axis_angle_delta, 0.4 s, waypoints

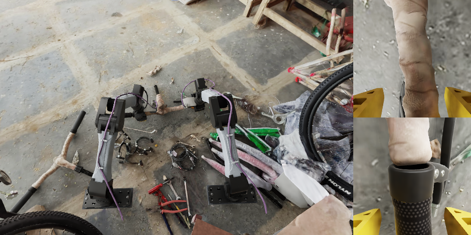R 559 -165 64, 36 14 -92, 90 20 38, 57. L 503 164 58, 22 -8 -97, -96 -17 -20, 56. Camera -130 -30 1123, 49 -1 -87, -3 -100 -1

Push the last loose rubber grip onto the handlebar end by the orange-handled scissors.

right position: -0.6 -0.2 2.6; rotation: 0.09 1.00 0.00 0.5; gripper: 5.8
left position: -0.8 0.1 3.0; rotation: -0.22 0.98 0.02 0.7; gripper: 5.8
